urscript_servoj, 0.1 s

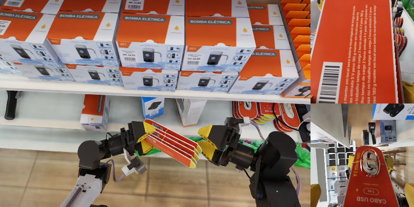R joints -2 49 42 -12 -68 71, 233 -84 217, 39 91 -12, -3 -11 -99, 94. L joints -6 66 20 63 66 67, 248 54 179, 30 -95 11, -9 -15 -98, 69. Camera 49 35 756, 47 3 -88, 6 -100 0
servoj([-0.0368, 0.8595, 0.7360, -0.2100, -1.1791, 1.2421]) # right
rq_move(1) # right
servoj([-0.0988, 1.1604, 0.3560, 1.1024, 1.1545, 1.1607]) # left
rq_move(67) # left

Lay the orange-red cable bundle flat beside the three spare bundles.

servoj([0.0480, 0.8303, 0.6755, -0.2097, -1.1967, 1.2836]) # right
rq_move(0) # right
rq_move(178) # left
